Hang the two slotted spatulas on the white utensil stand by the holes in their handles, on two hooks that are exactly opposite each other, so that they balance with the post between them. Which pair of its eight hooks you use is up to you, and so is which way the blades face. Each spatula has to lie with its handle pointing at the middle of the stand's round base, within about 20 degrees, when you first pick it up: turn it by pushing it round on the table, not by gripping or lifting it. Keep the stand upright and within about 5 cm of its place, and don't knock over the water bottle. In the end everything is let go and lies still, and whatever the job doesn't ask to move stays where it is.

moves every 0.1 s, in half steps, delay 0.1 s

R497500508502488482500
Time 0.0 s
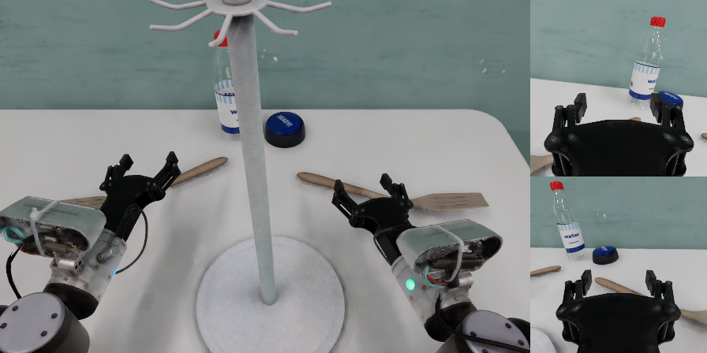C546 R536598345473508596404491473070e581583208 L456588348515502599403517514070e441577203

R496502514506476464500
R497498519509470456500
R496500518506470457500
R497498519508470458500
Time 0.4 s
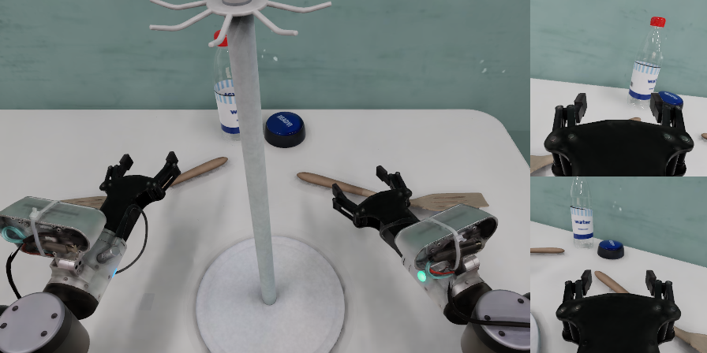C546 R535599348457514589413521454070e590580214 L456588348515502599403517514070e441577203

R496498518508470458500
R497500519509472456500
R496498521509470456500
R497500519506470457500
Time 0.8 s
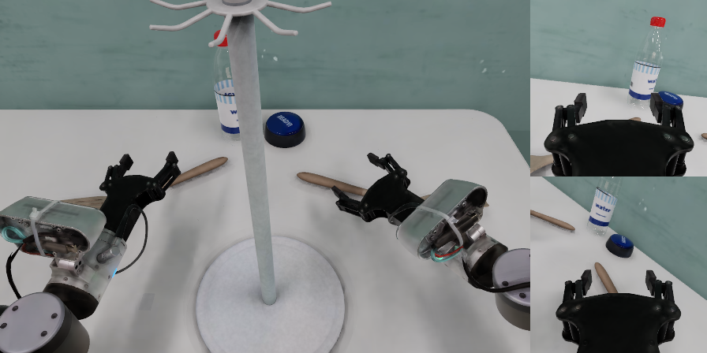C546 R534600352444526579436547440070e599575225 L456588348515502599403517514070e441577203

R499498521508472458500
R496498521508470458500
R494498520508470458500
R498496522509472456500
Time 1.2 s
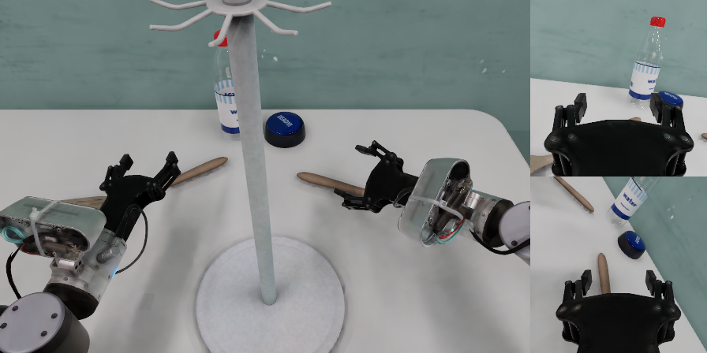C546 R533600355439541568468566432070e605569236 L456588348515502599403517514070e441577203

R497498519509470456500
R497496519508470458500
R499496521508472458500
R498498522508470458500
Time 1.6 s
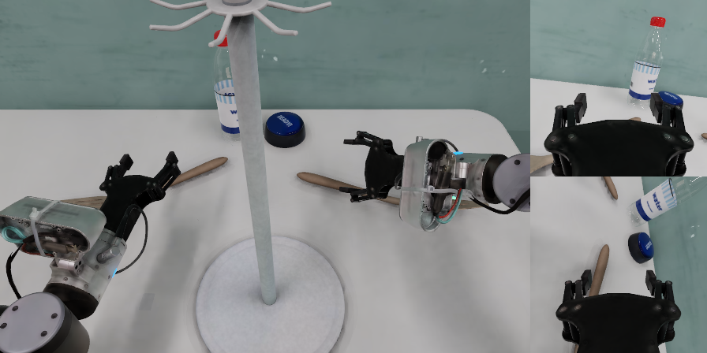C546 R532601358440554559500573432070e606563246 L456588348515502599403517514070e441577203

R498498522506470457500
R498498522508472458500
R494498520508470458500
R494504520508470458500
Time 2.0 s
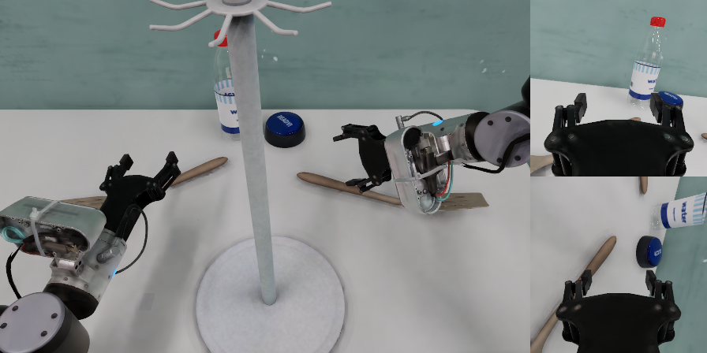C546 R532602362449571548542569441070e602555258 L456588348515502599403517514070e441577203

R495504523508470458500
R496508521506470457500
R498510522508472458500
R498510522508472458500
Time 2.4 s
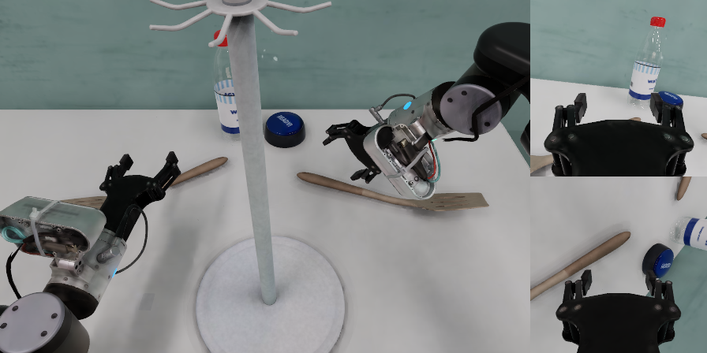C546 R531604365461581543569557455070e596549267 L456588348515502599403517514070e441577203

R497512519506470457500
R496510521507470455500
R498510522509472456500
R498510522508472458500
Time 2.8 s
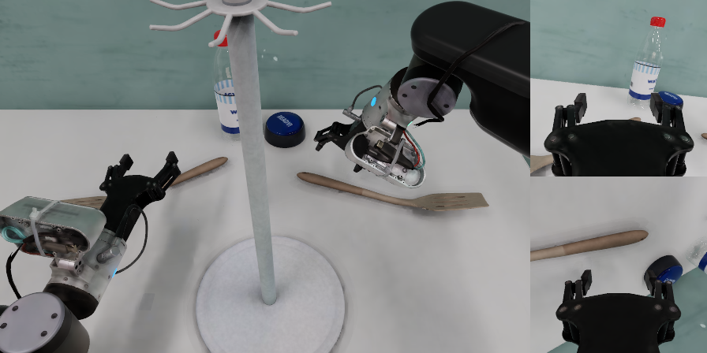C546 R531607369482589542593529477070e585542275 L456588348515502599403517514070e441577203

R499512521506470457500
R499512521506470457500
R499510521506472457500
R499504513504484474500
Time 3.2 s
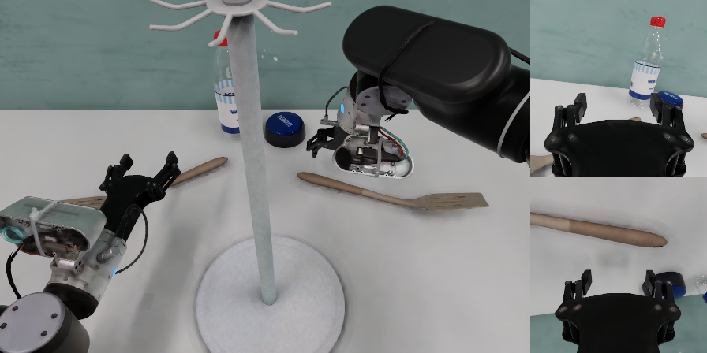C546 R530610373499590543600503496070e577537278 L456588348515502599403517514070e441577203

R500500504501496494500
R505500503
hold
hold
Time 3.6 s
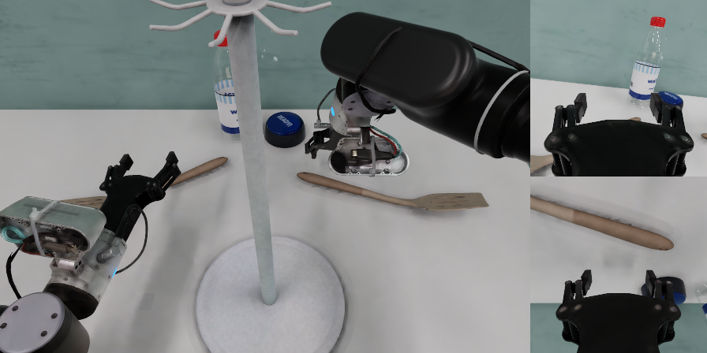C546 R531610374501590544600500498070e573536279 L456588348515502599403517514070e441577203

hold
hold
R500500500500500500485 L501504513496516526492
R501502498500500500485 L502510523490530553492
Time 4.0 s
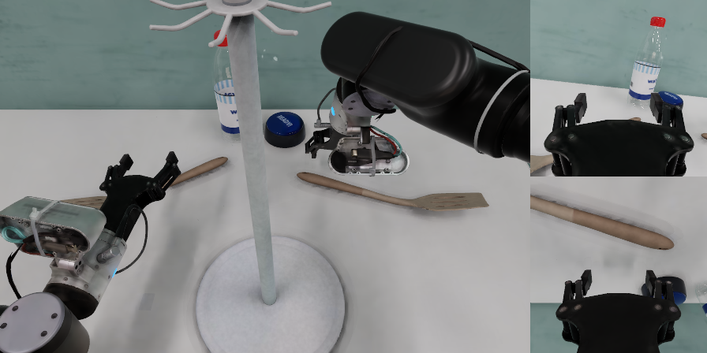C546 R530610374500590544600501498061e573536279 L457590349522507597402506521066e435575207

R501502498500500500474 L497506531491534563488
R504504498501500498482 L502506530491536563492
R504506498501500498474 L501508532489536562488
R504506498498500499483 L500508531489536562491
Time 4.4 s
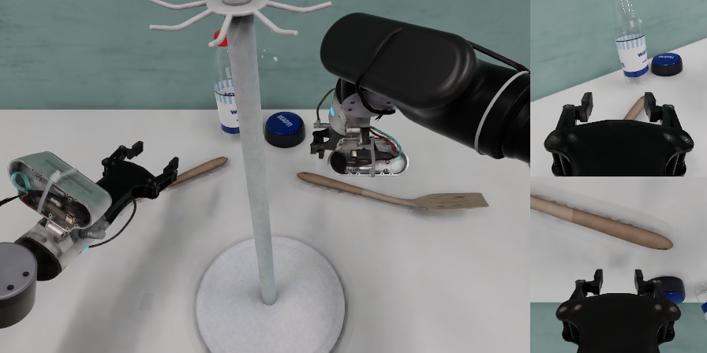C546 R530610373501590544600500498030e573536279 L457592355538528588418466547052e422568218

R504506498498500499475 L500508531491536563488
R501504498500500500483 L499508532490536565492
R501504498500500500480 L500506533489536562488
R504506498500500500489 L500502533491536563491
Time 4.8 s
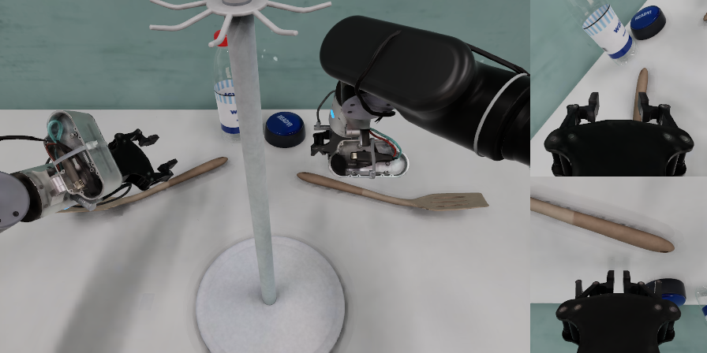C546 R530610373501590544600500498003e574536279 L457594360542551576450443565040e415558231

R505508496 L499506532491536563488
R505510496 L500508531492536561492
R502510497 L500510531496540559489
R505508496 L502514527500544557493
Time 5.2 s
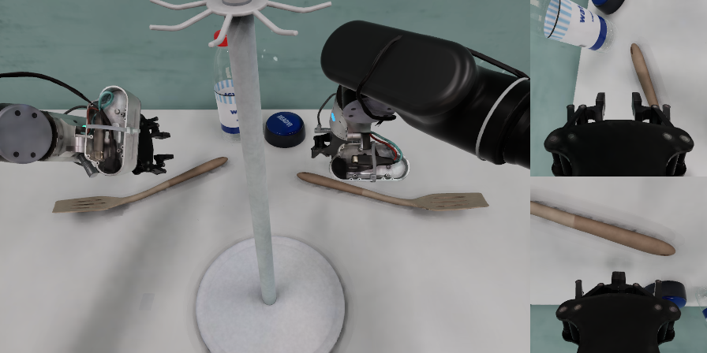C546 R531612373501590544600500499000e574537279 L457597365533571562498435576026e416548246

R505508496 L497520527500544557490
R505510496 L498522525501546555494
R505510496 L498522525503546556491
R505510496 L497522524503546556493
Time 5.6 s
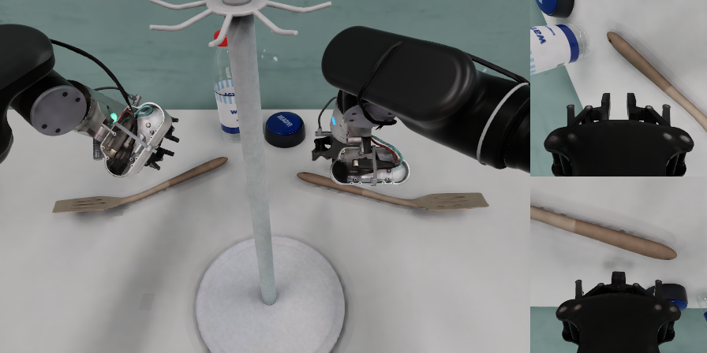C546 R531613372501590544600500499000e575538278 L456602371519583553554446565014e423539259

R505510496 L500522523501546555492
R503510495 L497520524501546555495
R503510495 L498524522501546555495
R504508498 L496526521501546555500
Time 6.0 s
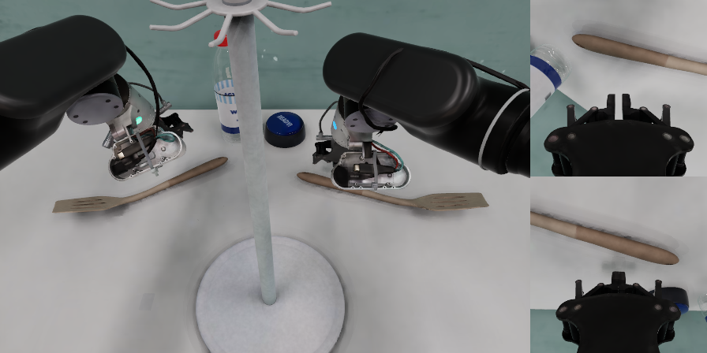C546 R531614371501590544600500499000e575538278 L457607376503586551588474539003e433533267

R504508498 L496532514502544553495
R505510496 L494536510503542552500
R505508496 L496524502500526531500
R504504498 L498508499499508509500
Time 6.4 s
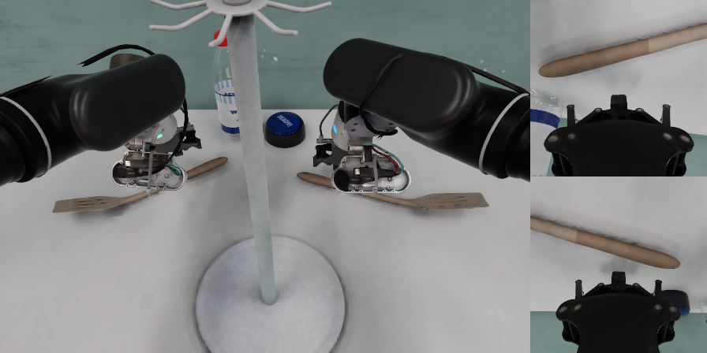C546 R532615371501590544600500499000e576539278 L457613377492585552599499517000e439531270

L496498502
hold
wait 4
R499504487 L505514489
R496510472 L509530478
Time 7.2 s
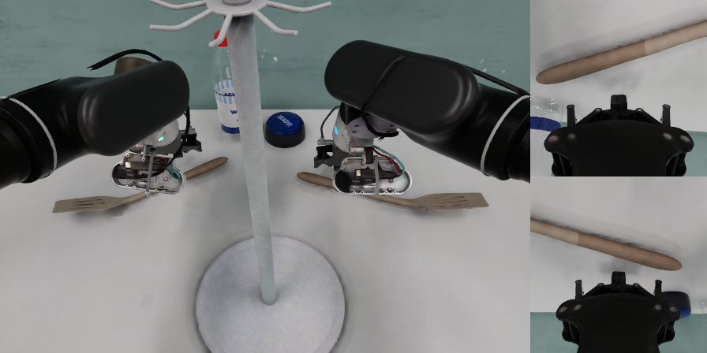C546 R532616370501590544600499498000e577540277 L456613377491584553599500516000e440531270

R491508466497506501500 L516530467496496500500
R485504467494512501500 L520518465494492499500
R481500467493518503500 L527506460490484496500
R478502463491524504500 L527504453486478496500
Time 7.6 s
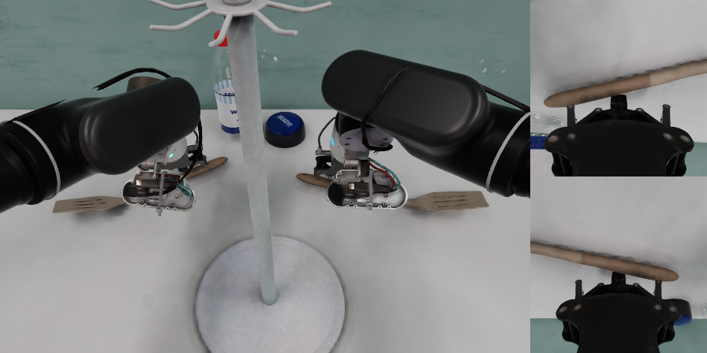C546 R531616363506591541599499486000e578543276 L459617369487587547597501526000e439535268

R480504461491526504500 L530506448483474494500
R481506459490526505500 L529506447482472491500
R485508460488526504500 L520502449483470489500
R489504465491526504500e488494504 L514502447483470489500
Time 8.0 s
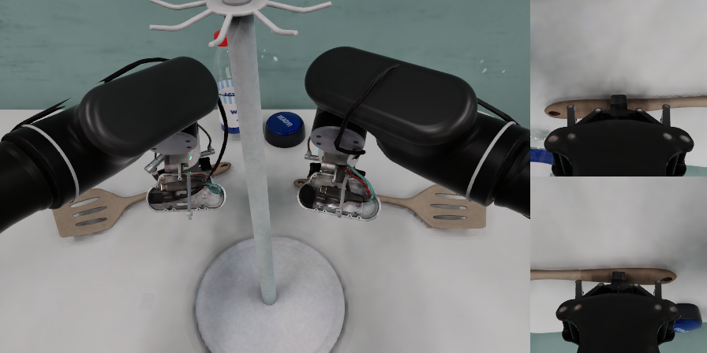C546 R528618355511594532594500467000e575544275 L463618358483593532589500546000e439538267

R491502466491526504500e494490506 L507502448483470489500
R500498469492526502500 L502502447484472488500
R499498468492526505500 L494502446486472489500
R496500465491526506500 L486504447486472489500
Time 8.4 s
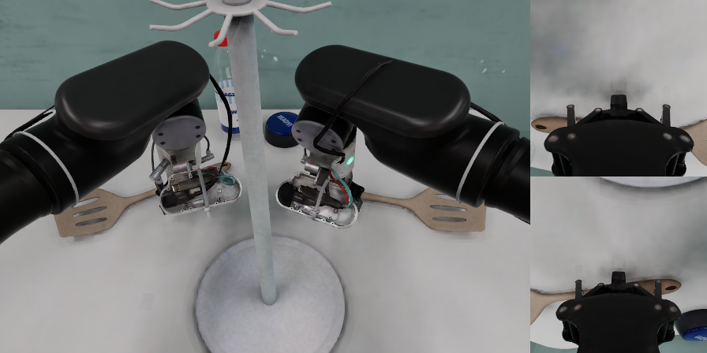C546 R527618347513597523586501449000e575541277 L463618347485597518577500563000e437539266

R502476485494522501500 L496480472491480492500e475486498
R506450506498516499500 L499456497498488496500e481468512
R534458521500516500540 L503460499502492501540
R565480524500520500540 L506482483500490500540
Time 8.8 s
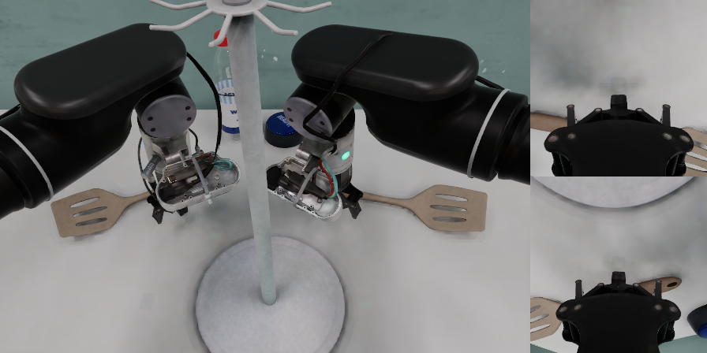C546 R531612348514597518578500438018e578534279 L463613344486598514570500571017e433537265

R568496516497520501540e531474503 L509496478498490499540
R563496516498520503540e527472505 L507498478498490499540
R571496523499522502528 L508498476498488499529
R574498521497522501516 L506498475500490500516
